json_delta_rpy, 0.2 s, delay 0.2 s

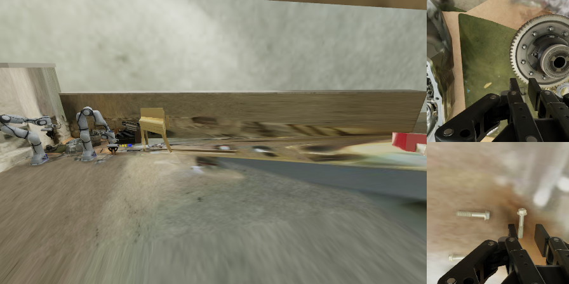R 64 -604 25, 11 8 -99, -14 99 6, 27. L 331 283 214, 0 0 -100, -1 100 0, 17. Camera -2819 -1555 1229, 92 -17 -36, -19 -98 0

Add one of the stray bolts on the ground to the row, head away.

{"right": {"position": {"x": -0.2, "y": -0.5, "z": 0.2}, "grip": 0.30}, "left": {"grip": 0.20}}
